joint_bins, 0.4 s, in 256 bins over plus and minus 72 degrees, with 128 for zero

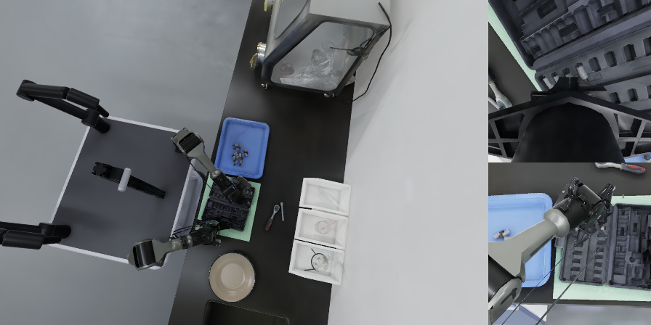R joints 29 103 -55 29 40 94, 267 -75 30, 3 35 -94, 100 5 5, 0. L joints -37 116 -81 9 45 -102, 370 50 40, 29 -6 -96, -82 49 -28, 0. Camera 400 -88 1337, -4 25 -97, 98 20 1

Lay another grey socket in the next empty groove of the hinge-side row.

128 128 128 128 128 128 0 141 115 143 126 129 153 0
